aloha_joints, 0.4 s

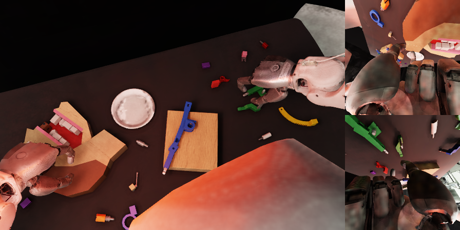R joints 101 -61 -46 92 -104 -21 4, 430 -280 75, 9 15 -98, -95 -28 -13, 28, tips -53 -74 197, -49 -110 197, -28 -77 96, -8 -81 89, 9 -88 81. L joints 79 -81 -4 107 -103 10 10, 392 249 135, -7 -25 -97, 97 -23 -1, 23, tips -51 77 194, -50 108 194, -29 79 95, -10 81 92, 9 87 82. Camera 186 62 801, 34 -14 -93, -37 -93 0
[1.381, -1.422, -0.069, 1.874, -1.802, 0.172, 0.178, 0.24, -0.051, 0.077, 0.194, -0.050, 0.108, 0.194, -0.029, 0.079, 0.095, -0.010, 0.081, 0.092, 0.009, 0.087, 0.082, 1.760, -1.072, -0.809, 1.611, -1.807, -0.363, 0.067, 0.30, -0.053, -0.074, 0.197, -0.049, -0.110, 0.197, -0.028, -0.077, 0.096, -0.008, -0.081, 0.089, 0.009, -0.088, 0.081]

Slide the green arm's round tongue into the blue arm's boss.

[1.381, -1.422, -0.069, 1.874, -1.802, 0.172, 0.178, 0.26, -0.051, 0.077, 0.194, -0.050, 0.107, 0.193, -0.029, 0.079, 0.095, -0.010, 0.081, 0.092, 0.009, 0.087, 0.082, 1.587, -1.023, -0.748, 1.202, -1.492, -0.444, 0.401, 0.33, -0.052, -0.074, 0.197, -0.049, -0.110, 0.197, -0.028, -0.077, 0.096, -0.008, -0.081, 0.089, 0.009, -0.088, 0.081]
